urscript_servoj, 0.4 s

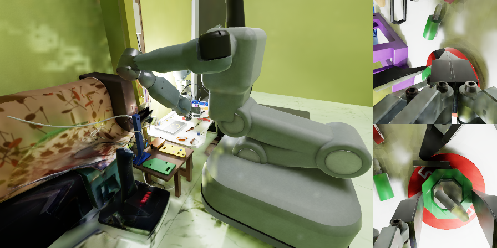R joints -145 -41 79 99 4 18 -56, 348 -219 36, -23 13 -97, 49 87 0, 42. L joints 162 81 -72 -104 1 27 -14, 307 -213 29, 22 -78 -58, -16 56 -81, 0. Camera -223 800 567, 44 -77 -46, -87 -49 -1
servoj([-2.5388, -0.7241, 1.3713, 1.7285, 0.0761, 0.3224, -0.9750]) # right
rq_move(150) # right
servoj([2.8302, 1.4150, -1.2563, -1.8186, 0.0245, 0.4765, -0.2369]) # left
rq_move(255) # left

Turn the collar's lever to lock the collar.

servoj([-2.5385, -0.7241, 1.3713, 1.7276, 0.0751, 0.3222, -0.9749]) # right
rq_move(255) # right
servoj([2.8353, 1.4225, -1.2609, -1.8159, 0.0206, 0.4804, -0.2341]) # left
